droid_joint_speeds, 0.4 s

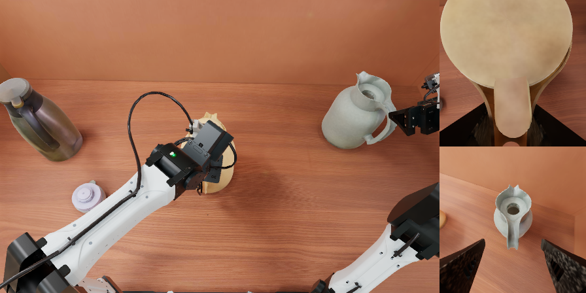R joints -41 124 133 -73 -41 -53, 440 -486 271, 68 28 -68, 38 -93 0, 93. L joints -41 90 78 -51 -16 -28, 319 35 198, 52 -8 -85, -16 -99 0, 30. Camera 0 7 840, 50 -2 -87, 0 -100 2

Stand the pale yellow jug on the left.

[0.00, 0.00, 0.00, 0.00, 0.00, 0.00, 0.00, 0.00, 0.03, 0.26, -0.23, 0.00, 0.00, 0.94]
